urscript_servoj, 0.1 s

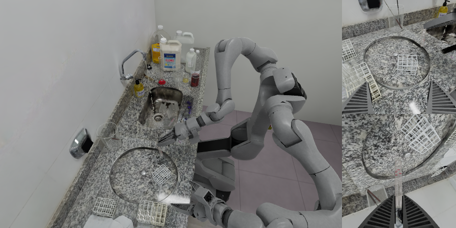R joints 43 18 -127 -120 7 -63 26, 522 236 325, 79 37 -49, -20 91 37, 13. L joints 149 47 -80 -122 -45 42 -59, 360 467 319, 67 -38 -64, -50 -87 0, 118. Camera 360 724 1153, 13 -64 -75, -98 -20 0
servoj([0.7461, 0.3185, -2.2163, -2.0956, 0.1273, -1.1033, 0.4536]) # right
rq_move(228) # right
servoj([2.6032, 0.8154, -1.3912, -2.1255, -0.7818, 0.7378, -1.0311]) # left
rq_move(4) # left

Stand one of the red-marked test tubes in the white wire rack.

servoj([0.7441, 0.3676, -2.2369, -2.0673, 0.0630, -1.1046, 0.4795]) # right
rq_move(238) # right
rq_move(0) # left
